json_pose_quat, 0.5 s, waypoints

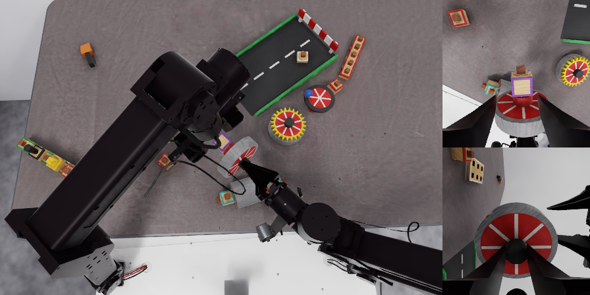R 214 -30 177, 74 66 -10, -4 19 98, 24. L 263 36 230, 8 -15 -99, 62 -77 17, 48. Camera 76 32 765, 30 -1 -95, -5 -100 0
{"right": {"position": [0.214, -0.030, 0.177], "rotation": [0.325, 0.246, 0.698, 0.588], "gripper": 0.024}, "left": {"position": [0.263, 0.036, 0.230], "rotation": [0.084, 0.940, 0.329, 0.014], "gripper": 0.048}}

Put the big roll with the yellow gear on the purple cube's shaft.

{"right": {"rotation": [0.326, 0.246, 0.698, 0.589], "gripper": 0.000}, "left": {"position": [0.269, 0.024, 0.209], "rotation": [0.090, 0.932, 0.352, -0.009], "gripper": 0.047}}
